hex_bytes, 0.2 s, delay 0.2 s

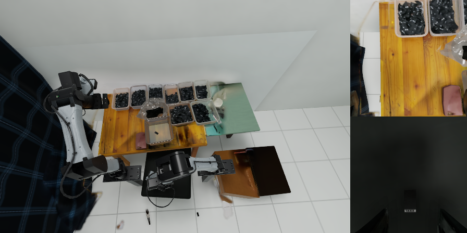R -120 1127 138, -24 97 9, 33 -1 95, 47. L -390 629 431, -6 86 51, 100 3 8, 98. Camera 1428, -2 87 49, 100 2 0

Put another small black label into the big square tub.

7EF80183980180980283B800800800800800800000
